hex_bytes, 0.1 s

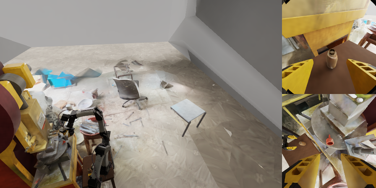R -763 1165 908, -30 76 -58, -93 -10 35, 48. L -512 1473 705, -93 30 23, 25 4 97, 81. Camera 2108, 0 58 82, 100 0 0

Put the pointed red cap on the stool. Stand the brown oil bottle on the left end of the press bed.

8018068018018077F67DB7E17F27FD7F37FA801252
